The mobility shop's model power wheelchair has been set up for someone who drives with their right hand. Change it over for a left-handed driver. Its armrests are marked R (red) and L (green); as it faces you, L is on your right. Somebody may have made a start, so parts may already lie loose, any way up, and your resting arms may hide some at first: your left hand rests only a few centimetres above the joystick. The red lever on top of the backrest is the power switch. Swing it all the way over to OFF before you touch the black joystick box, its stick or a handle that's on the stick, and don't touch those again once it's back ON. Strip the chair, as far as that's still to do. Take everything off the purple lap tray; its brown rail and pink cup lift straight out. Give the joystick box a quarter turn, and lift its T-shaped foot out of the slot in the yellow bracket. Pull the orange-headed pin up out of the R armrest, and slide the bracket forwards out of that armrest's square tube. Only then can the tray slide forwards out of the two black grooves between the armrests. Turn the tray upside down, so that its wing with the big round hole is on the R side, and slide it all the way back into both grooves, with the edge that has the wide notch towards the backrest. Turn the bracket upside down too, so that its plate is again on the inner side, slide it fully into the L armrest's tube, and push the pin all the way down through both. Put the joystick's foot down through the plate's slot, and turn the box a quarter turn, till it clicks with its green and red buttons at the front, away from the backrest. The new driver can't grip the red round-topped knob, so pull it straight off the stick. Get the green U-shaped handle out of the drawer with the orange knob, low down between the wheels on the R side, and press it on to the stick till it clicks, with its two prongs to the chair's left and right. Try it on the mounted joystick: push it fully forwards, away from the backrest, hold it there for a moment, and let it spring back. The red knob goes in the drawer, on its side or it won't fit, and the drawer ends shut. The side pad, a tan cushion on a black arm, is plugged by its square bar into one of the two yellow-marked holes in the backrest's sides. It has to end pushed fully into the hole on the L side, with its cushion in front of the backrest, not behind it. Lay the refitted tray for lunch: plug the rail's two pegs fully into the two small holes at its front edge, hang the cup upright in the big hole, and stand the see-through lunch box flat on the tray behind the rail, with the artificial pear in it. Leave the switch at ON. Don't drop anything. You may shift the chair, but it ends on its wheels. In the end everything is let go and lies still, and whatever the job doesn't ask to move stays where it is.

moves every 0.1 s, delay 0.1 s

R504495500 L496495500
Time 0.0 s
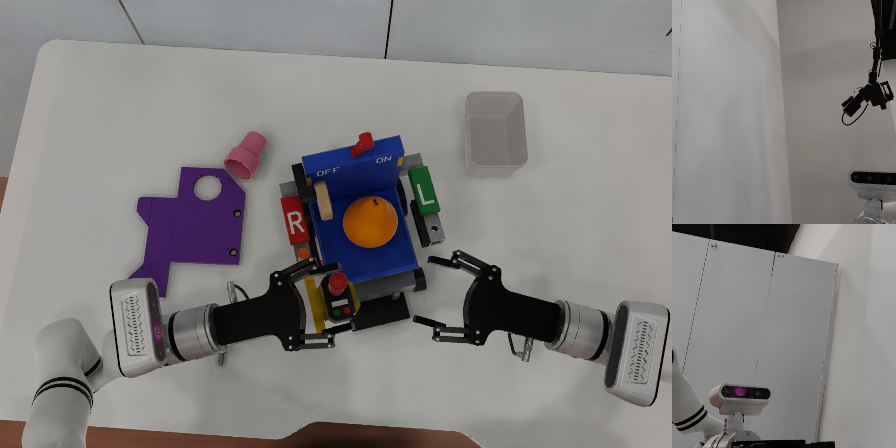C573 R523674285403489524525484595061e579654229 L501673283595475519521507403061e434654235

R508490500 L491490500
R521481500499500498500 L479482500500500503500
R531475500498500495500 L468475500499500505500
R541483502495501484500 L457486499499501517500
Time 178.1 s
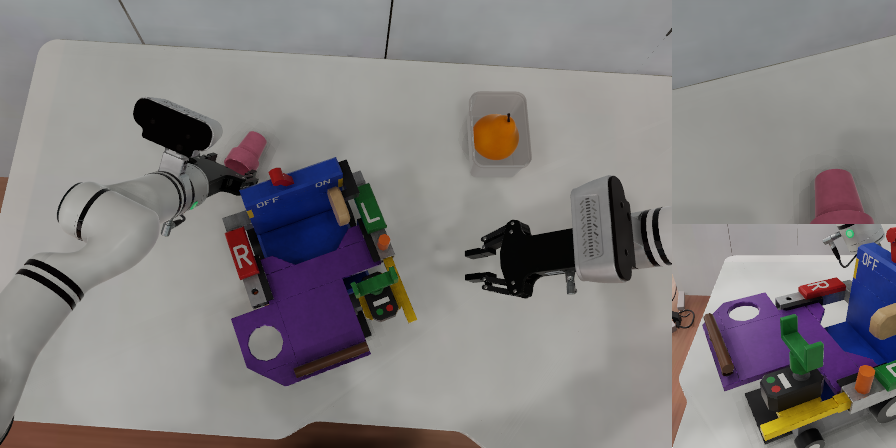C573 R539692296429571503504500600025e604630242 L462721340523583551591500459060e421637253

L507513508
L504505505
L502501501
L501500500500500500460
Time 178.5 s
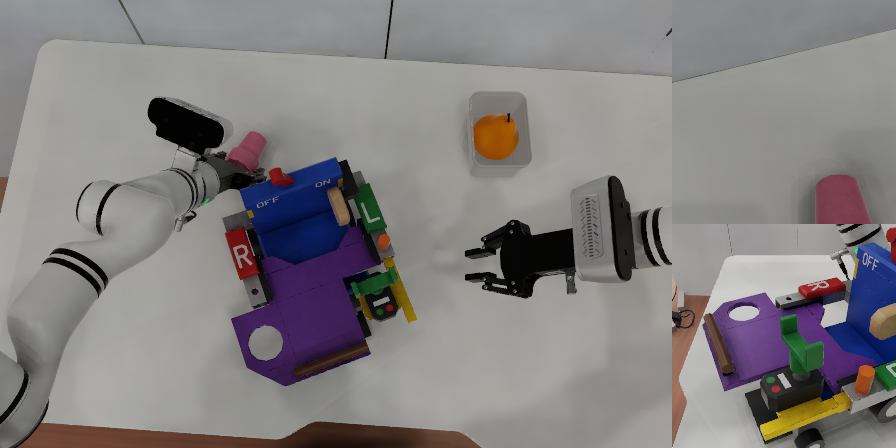C573 R539692296429571503504500600025e604630242 L464726343523583550591500459060e427638256

L501500500500500500460
L500500500500500500460
L500500500500500500460
L500500500500500500460
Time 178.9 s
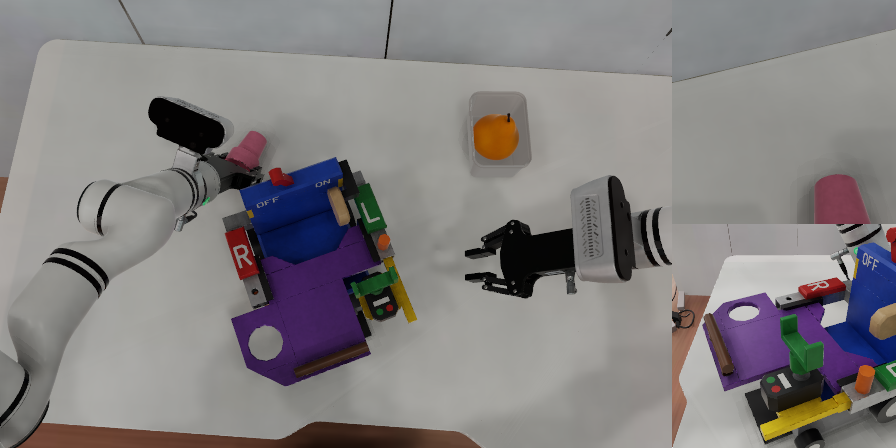C573 R539692296429571503504500600025e604630242 L464726343523583550591500459048e427638256

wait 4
L500495500
L500490500
L496477495499499498490
L492467488497498497490
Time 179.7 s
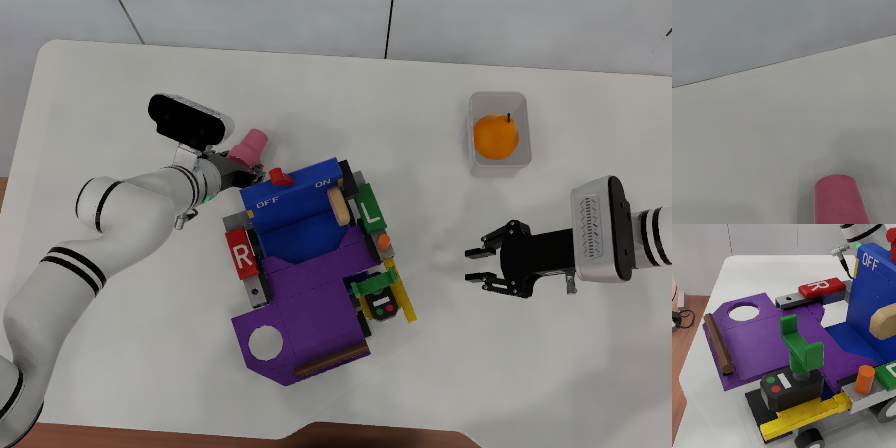C573 R539692296429571503504500600025e604630242 L465722342524583550591498459048e425637255

L485460479494496496490
L481458470492494494490
L479457466491493493490
L479457466490493493490
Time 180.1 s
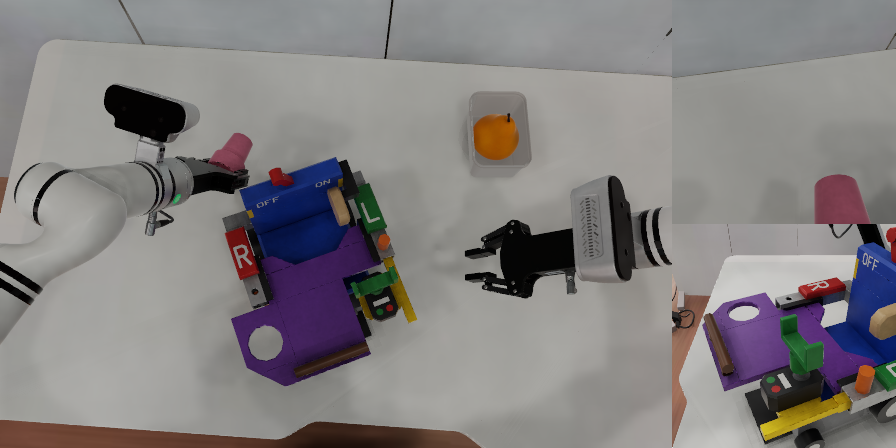C573 R539692296429571503504500600025e604630242 L460706332528586543593486466048e412632251

L482458465489493493490
L483459463488492492490e478486486
L487463458484489491490e483488488
L491468453480487489490
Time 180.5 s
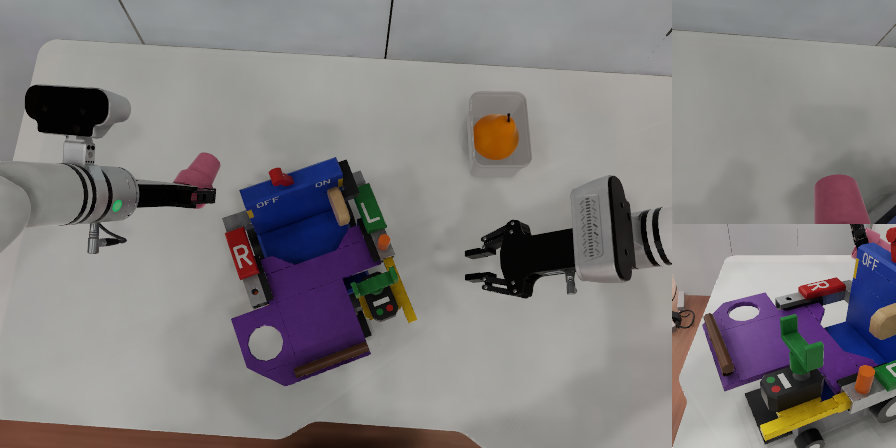C573 R539692296429571503504500600025e604630242 L454689317534589531594470482048e402625247

L498477448476485489490
L501484446471482489490
L510492444467481490490
L514497446464479492490
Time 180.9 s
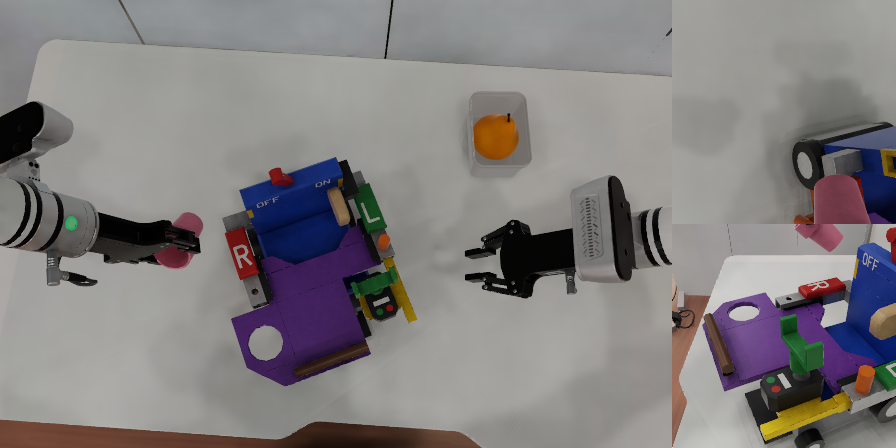C573 R539692296429571503504500600025e604630242 L454680295544590505587456521048e398621245

L527503451462480494490
L537507458460481497490
L547509474465485499490
L551511487470488501490
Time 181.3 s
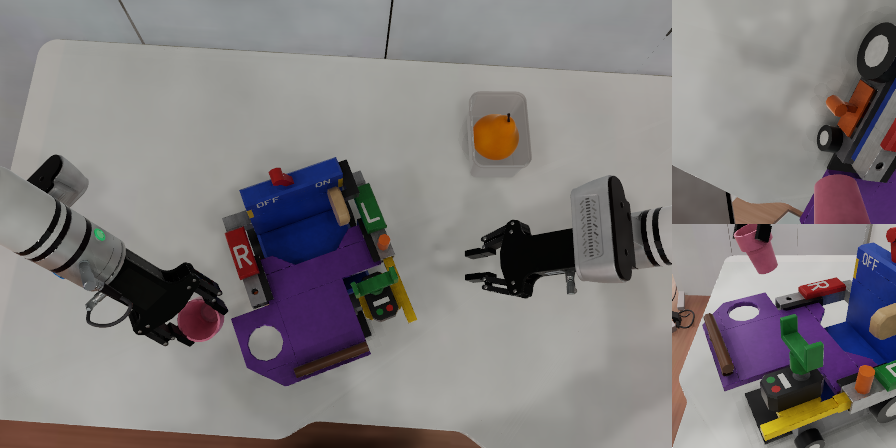C573 R539692296429571503504500600025e604630242 L465682276552581471571478567048e405623251

L540509493480493501490
L526506495488497500490
L511515497494498500490
L504525498
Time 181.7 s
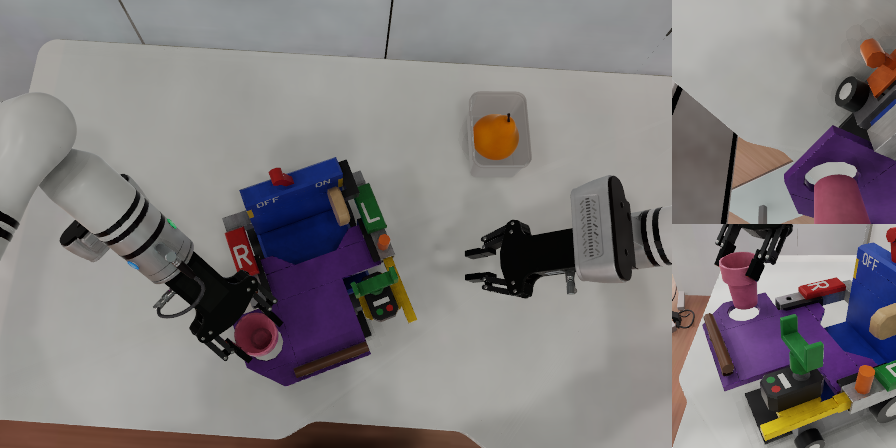C573 R539692296429571503504500600025e604630242 L478686274554572457564498577048e417626260

L500518499
L500505499
hold
hold
